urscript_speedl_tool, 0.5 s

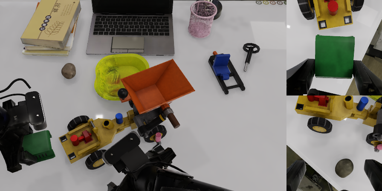R -24 621 221, -32 83 45, 77 -6 64, 89. L -259 607 276, 18 98 5, 32 -1 -95, 54. Camera 726, 0 83 56, 100 0 0

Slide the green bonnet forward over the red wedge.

speedl(in_tool([-0.001, -0.087, 0.065, 0.37, 0.17, 0.18]), a=5) # right
rq_move(0) # right
speedl(in_tool([0.029, 0.023, 0.025, 0.03, 0.01, -0.29]), a=5) # left
rq_move(218) # left
